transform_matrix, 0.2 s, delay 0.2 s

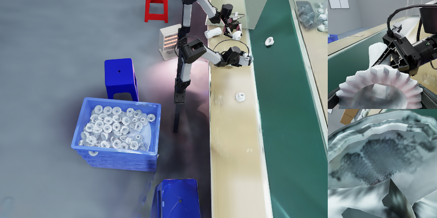R 413 -48 168, 76 54 -37, 5 -60 -80, 55. L 354 78 238, 39 -92 0, -92 -39 1, 69. Camera -53 -1111 1389, -3 46 -89, 100 7 0
right matrix: 0.652 0.048 0.757 0.413 -0.585 -0.603 0.542 -0.048 0.483 -0.796 -0.365 0.168; gripper: 0.055
left matrix: 0.008 -0.920 0.391 0.354 0.001 -0.391 -0.920 0.078 1.000 0.008 -0.002 0.238; gripper: 0.069

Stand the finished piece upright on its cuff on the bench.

right matrix: 0.583 -0.331 0.742 0.390 -0.804 -0.104 0.585 -0.017 -0.116 -0.938 -0.327 0.238; gripper: 0.014
left matrix: 0.008 -0.915 0.404 0.358 0.001 -0.404 -0.915 0.076 1.000 0.008 -0.002 0.237; gripper: 0.028
